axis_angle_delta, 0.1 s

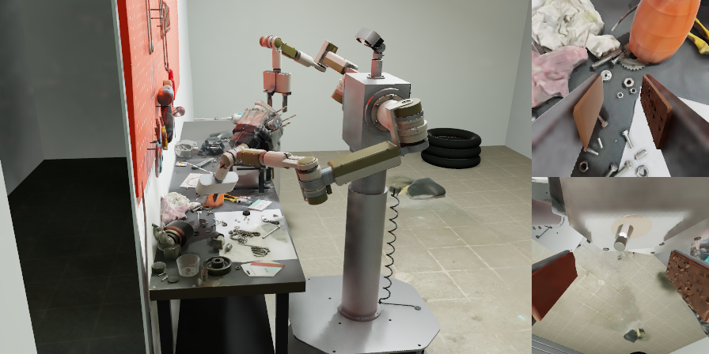R 308 -480 360, -2 -2 -100, 66 -75 0, 84. L 635 -69 82, 24 -61 -75, -95 -31 -5, 34. Camera 609 1837 867, -10 -93 -34, -99 11 0

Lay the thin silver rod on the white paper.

right position: 0.0 0.0 0.0; rotation: -0.22 0.74 -0.64 0.1
left position: 2.8 -2.7 1.3; rotation: -0.46 0.05 0.88 8.5; gripper: 3.3
